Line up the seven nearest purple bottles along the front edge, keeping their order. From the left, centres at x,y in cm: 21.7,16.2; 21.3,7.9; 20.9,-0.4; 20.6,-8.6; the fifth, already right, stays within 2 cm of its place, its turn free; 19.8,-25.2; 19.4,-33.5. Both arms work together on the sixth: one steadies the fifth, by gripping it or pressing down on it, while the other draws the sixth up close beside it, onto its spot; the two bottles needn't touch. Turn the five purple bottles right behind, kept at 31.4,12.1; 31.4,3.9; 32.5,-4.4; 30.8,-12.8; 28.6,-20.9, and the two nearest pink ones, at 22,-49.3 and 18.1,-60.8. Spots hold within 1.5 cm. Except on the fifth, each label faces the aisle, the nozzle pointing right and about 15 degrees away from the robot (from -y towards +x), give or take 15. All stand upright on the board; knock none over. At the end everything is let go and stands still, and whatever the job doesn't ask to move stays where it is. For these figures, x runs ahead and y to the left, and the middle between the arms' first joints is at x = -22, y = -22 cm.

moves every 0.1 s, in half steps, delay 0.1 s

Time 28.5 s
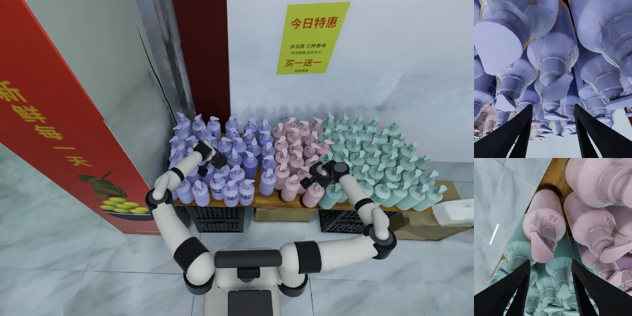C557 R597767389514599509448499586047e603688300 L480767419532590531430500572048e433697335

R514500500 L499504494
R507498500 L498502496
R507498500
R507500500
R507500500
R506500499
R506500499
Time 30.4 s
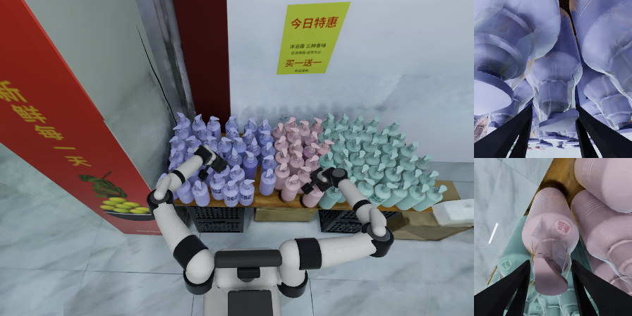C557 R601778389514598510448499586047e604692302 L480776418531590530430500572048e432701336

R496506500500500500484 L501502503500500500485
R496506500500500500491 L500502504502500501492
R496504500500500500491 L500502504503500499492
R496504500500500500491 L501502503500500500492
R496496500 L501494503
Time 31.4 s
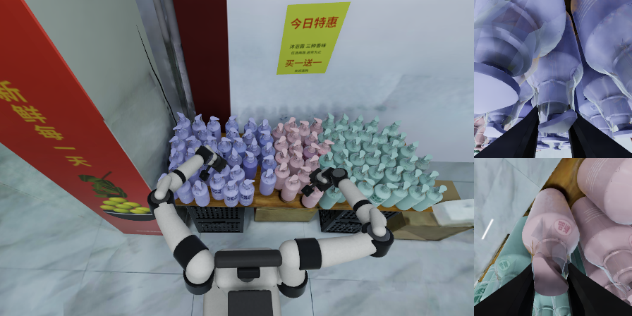C557 R599779388513599511436500577032e604692303 L480776418528591532425500566030e433701336

R505488510502412501490 L498486503502434497490
R501486513503408499490 L501486503501422498490
R492486512502416501490 L502486504501412498490
R494486510502426501490e514534516 L501486506503408499490
R495490511503450502490e515530507 L497484505502406501490
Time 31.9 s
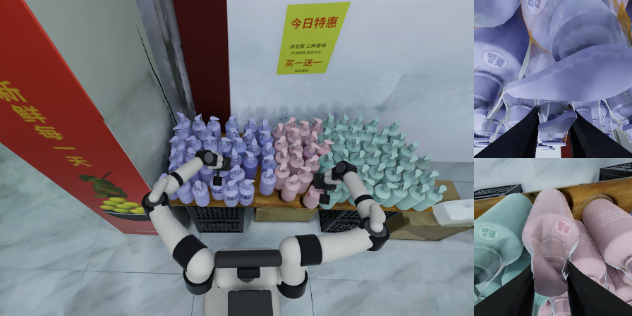C557 R601778388502599516401501511032e604696308 L480776418502591542400500505030e429702334

R494498506503470502490 L494486506502404501490
R504502498500488500490 L500484504502404501490
R507502500 L508486503503406499490
R509502501 L514486500501418498490
R507504500 L517486504502428497490
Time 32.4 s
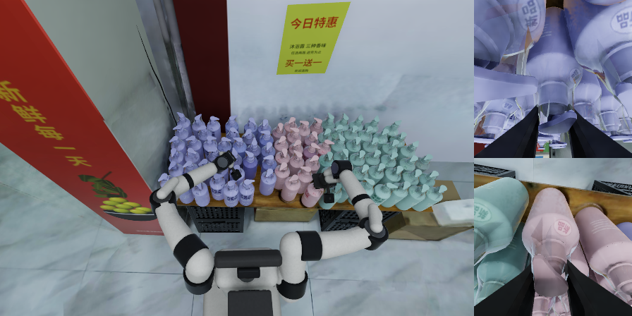C557 R599779390497598517400499491031e606701309 L477776419467590529431498428030e435704338

R507506500 L510488506501448498490
R507508500 L513492506502468497490
R507506500 L512498503502486497490e529484507
R506504502 L510502504e522478502
R507504500 L508500505
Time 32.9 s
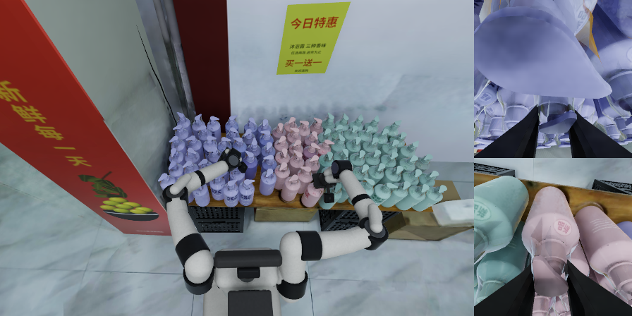C557 R599779390497598518400498491031e606701309 L477776419460590516459498409030e444706343

R507504500 L507502504
R507502500 L506506502
R507504500 L506508502
R506504499 L505506503e512488500
R506504499 L505502503e512486500
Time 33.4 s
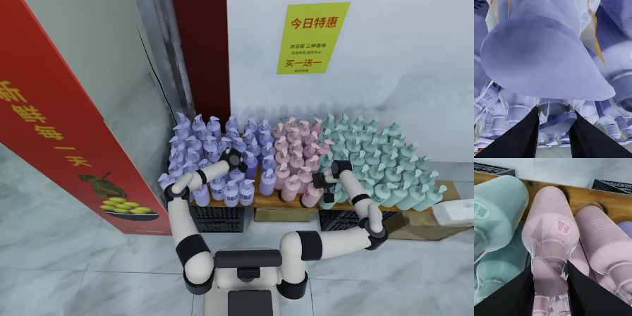C557 R599779390497598518400499491031e606701309 L478776420459590517459499409030e445704343

R506504499 L505500503
R506504499 L506502502
R506504499 L506502502
R506502499 L506502502
R506502499 L504502500
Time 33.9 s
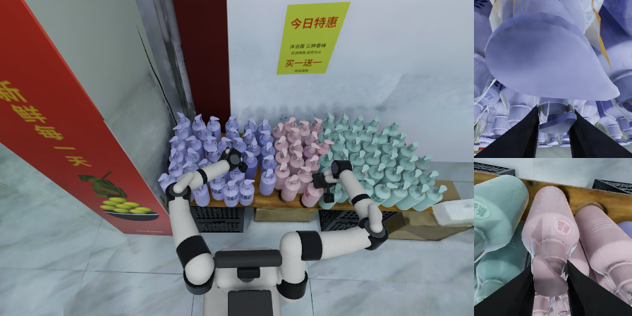C557 R599779390497598518400499490031e606701309 L478776420460590518459500409030e446702342

R504502498 L503502499
R504504498
R506504499
R506502499
R504502498
R504504498
R504502498
R504502498
R504502498501502498519 L503500499500500500519
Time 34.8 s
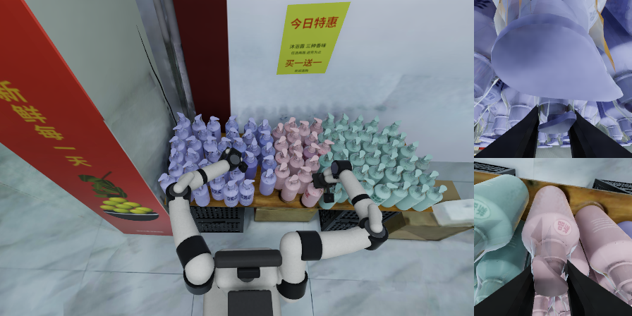C557 R599779390497598518400499490031e606701309 L478776420460590518459500409030e447702343

R504504498500500500519 L501500498500500500519
R503502495497500501514 L498500499499500502515
R498494499 L490498501
R498492503 L491498499
R498496503 L493498500
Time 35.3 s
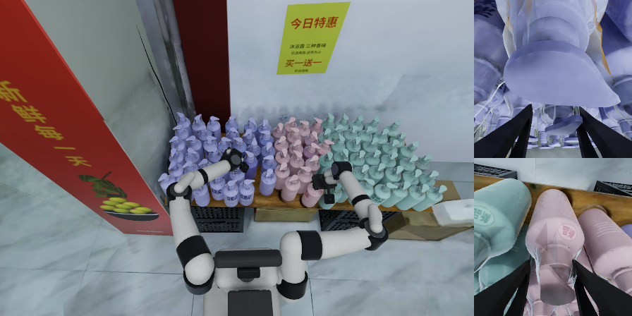C557 R600780389498598518400500491047e606701309 L480777420461590519458501409048e447702343

L496498500
R500498500500508500506 L497500501495504492500
R500498500500516500506 L500502500492510483500
R503496502498538499514 L496508502482520465500
R506498502496556500512 L499510502475530453500
R507496500494574501515 L490510501479522463500
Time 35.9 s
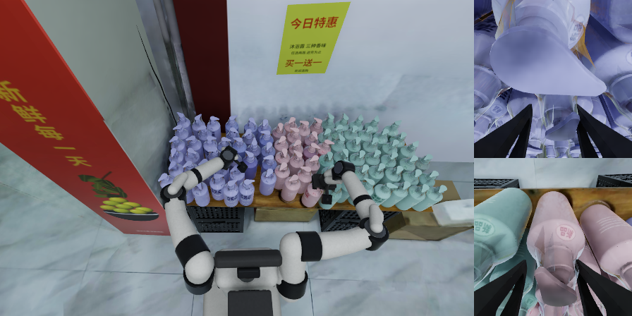C557 R601781388501599515401500511058e606699308 L481777420477597513447499415048e442703341

R504492500495586504509 L485512502485510476500
R506492494493592503508 L497508501493504488500
R509492489493596503505 L507500500499502494500
R501494487494596506500 L504496500
R490496489495594508500 L504496500e507488500
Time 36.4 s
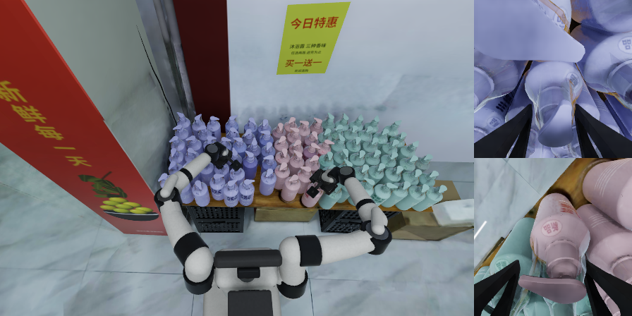C557 R602781388506600507432499574071e605695305 L478779420491600505442499419048e437707340

R488496492496594510500 L507496500e507488500
R487496494499594509500 L503496502
R487496499499594509500 L505494503
R485498505501594510500e502514515 L503496502
R485500516504592509493e503522525 L503498502
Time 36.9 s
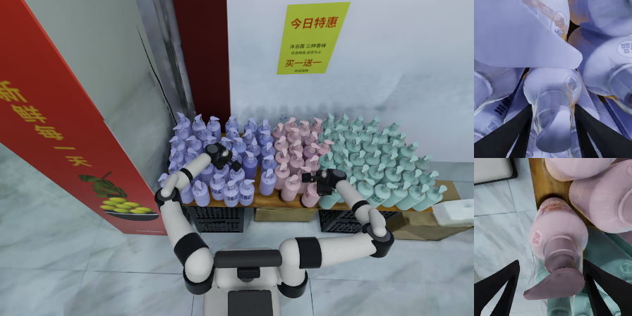C557 R602780386501600501523499597072e604693303 L478780419492600504441499419048e437706340

R482504517505590510493
R491512506503584507485
R498512503503576507490
R497504508504552505488
R501504503501532503494
